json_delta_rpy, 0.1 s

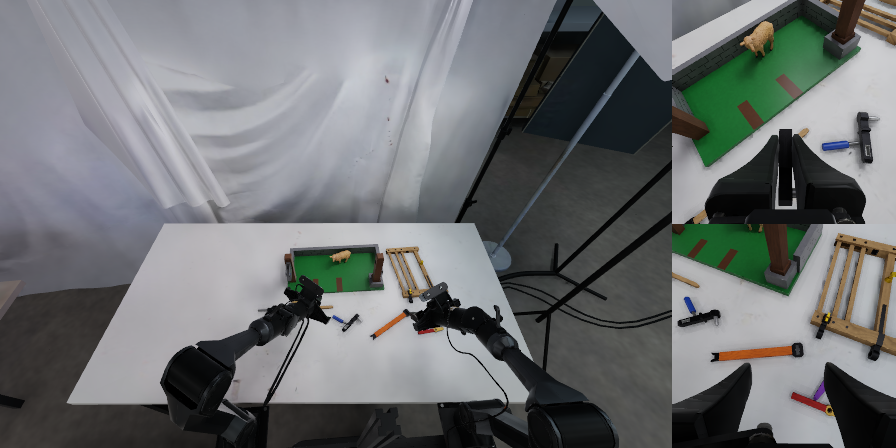R 275 -220 134, 51 33 -79, 47 -88 -5, 63. L 330 109 118, 61 -35 -71, -59 -80 -11, 11. Camera -99 50 967, 66 -1 -75, -2 -100 -1

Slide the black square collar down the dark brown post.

{"right": {"position": {"x": -4.8, "y": 10.2, "z": 8.2}, "rotation": {"roll": 2.0, "pitch": -0.3, "yaw": 1.7}, "grip": 0.63}, "left": {"position": {"x": -2.8, "y": -0.5, "z": 1.7}, "rotation": {"roll": -1.6, "pitch": 1.4, "yaw": 1.3}, "grip": 0.00}}
